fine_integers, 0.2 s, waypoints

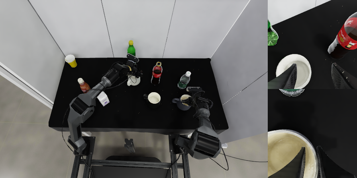R 266 -400 71, 46 -13 -88, -7 -99 11, 14. L 431 -43 190, 50 -45 -74, -59 -80 9, 48. Camera -120 -35 977, 47 2 -88, -1 -100 -2
26646,-39997,7110,29296,-704,7154,1395,43092,-4315,19033,25625,-7890,9442,4771

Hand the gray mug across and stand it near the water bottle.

27293,-40425,7082,28980,-862,7754,88,42589,-3595,15333,26449,-8318,8185,4786
